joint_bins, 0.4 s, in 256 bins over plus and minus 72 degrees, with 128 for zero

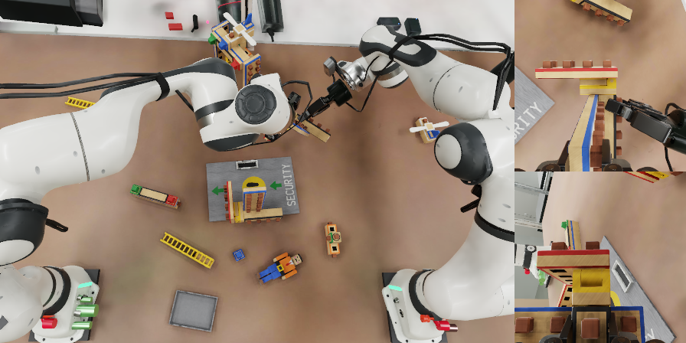R joints 7 42 5 -89 55 96 -55, 539 -192 169, -43 79 -44, 40 -27 -88, 32. L joints -42 24 -22 -90 30 135 -130, 442 -119 327, 40 -28 -87, 71 -51 49, 28. Camera -12 -4 1117, 35 -4 -93, 0 -100 4

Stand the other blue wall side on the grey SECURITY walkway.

128 128 128 128 128 128 128 148 128 128 128 128 128 128 128 0
